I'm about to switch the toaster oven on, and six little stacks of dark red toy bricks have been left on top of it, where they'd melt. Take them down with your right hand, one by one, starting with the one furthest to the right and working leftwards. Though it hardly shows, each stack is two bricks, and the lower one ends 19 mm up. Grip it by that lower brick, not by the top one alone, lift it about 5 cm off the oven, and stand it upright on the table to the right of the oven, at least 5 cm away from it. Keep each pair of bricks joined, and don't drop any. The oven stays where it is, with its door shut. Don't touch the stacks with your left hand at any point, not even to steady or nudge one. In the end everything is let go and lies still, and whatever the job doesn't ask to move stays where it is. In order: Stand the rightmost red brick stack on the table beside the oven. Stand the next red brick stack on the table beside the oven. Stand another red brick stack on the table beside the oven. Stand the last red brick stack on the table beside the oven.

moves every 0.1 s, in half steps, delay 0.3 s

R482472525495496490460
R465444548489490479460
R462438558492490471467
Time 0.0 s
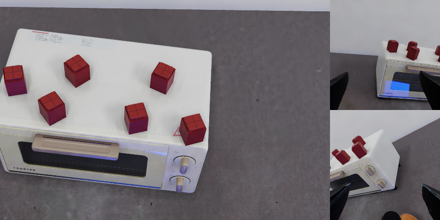C556 R558672311472522594583554512094 L429660313519503598597481482093

R466450554494490472486
R467468552490490469495
R464474554488488469500
R462482554488486467500
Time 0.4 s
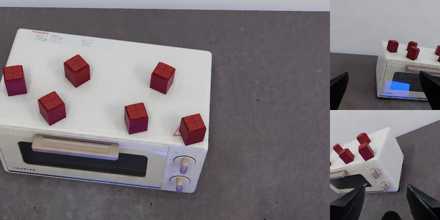C556 R551663320470533589589543514050 L429660313519503598597481482093

R462486554488486467500
R460492554486486467500
R460496556486486467500
R460502556486486467500
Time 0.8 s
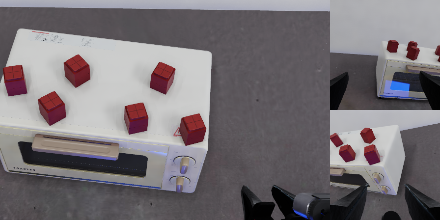C556 R544659331470546583594527519049 L429660313519503598597481482093

R460504554488488469500
R476506532491492481500
R478504529495494486500
R476504532495494486500
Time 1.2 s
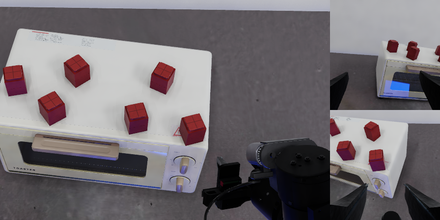C556 R536659342473559576596510526049 L429660313519503598597481482093

R474506536493492486500
R485506521495496490500
R487504515498496494500
R485504517498498496500
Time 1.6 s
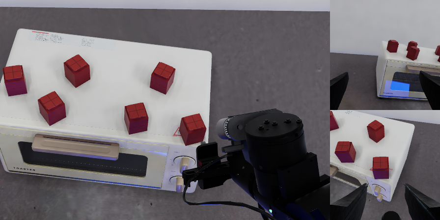C556 R532660347476564573596503529049 L429660313519503598597481482093

R485506519
R487506517498498496500
R487504515
R487504515
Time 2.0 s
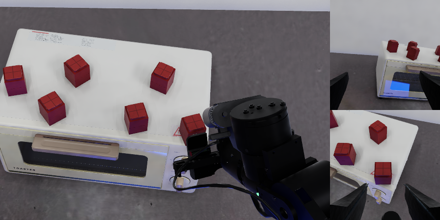C556 R530660350477566572595501530049 L429661313519503598597481482093

R487504515498498496500
R489504513
R491504507
R496504504
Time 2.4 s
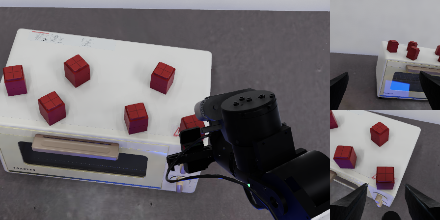C556 R528661353477567571595500530049 L429661313519503598597481482093

R496502504
R496502504
R496502504
hold
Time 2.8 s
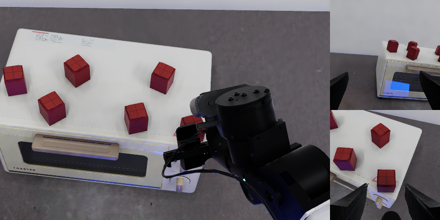C556 R527661353478567571595499531049 L429661313519503598597481482093

hold
hold
hold
R497526510
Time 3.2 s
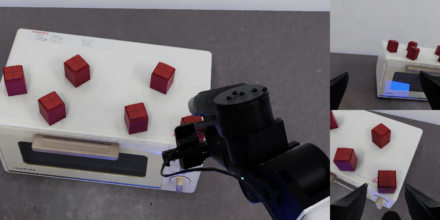C556 R527661354478567571595499531049 L429661313519503598597481482093

R497552522
R494568532
R492564536
R490544529
R490530523
R495512514502498502460
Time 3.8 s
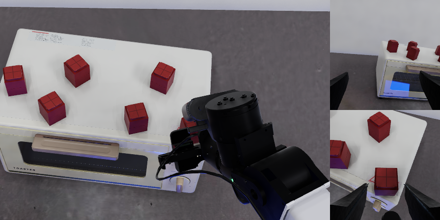C556 R526672358479568570595498530049 L429661313519503598597481482093

R498506506502498502460
R500502502500500502465
R498502500500500502471
R500502500500500502471
